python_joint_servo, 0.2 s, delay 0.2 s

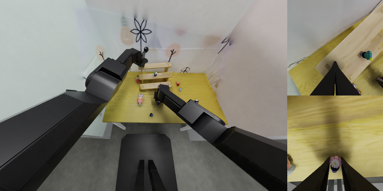R joints -27 9 48 -69 -37 -50 81, 512 -102 27, -8 3 -100, -19 -98 -1, 28. L joints 57 3 -28 27 18 -23 -50, 779 27 179, 41 -31 -86, -62 -79 -1, 0. Torso joints 20. Base. Camera 219 26 642, 50 0 -87, 0 -100 0
right.servo_j([-0.466, 0.165, 0.846, -1.199, -0.647, -0.867, 1.415])
right.gripper.move(0.028)
left.servo_j([0.997, 0.051, -0.486, 0.469, 0.311, -0.395, -0.872])
left.gripper.move(0.000)
torso.move(0.020)
base.move(0.000, 0.000, 0.000)

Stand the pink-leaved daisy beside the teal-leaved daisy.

right.servo_j([-0.520, 0.216, 0.917, -1.282, -0.697, -0.940, 1.445])
right.gripper.move(0.000)
left.servo_j([0.978, 0.048, -0.487, 0.462, 0.311, -0.391, -0.876])
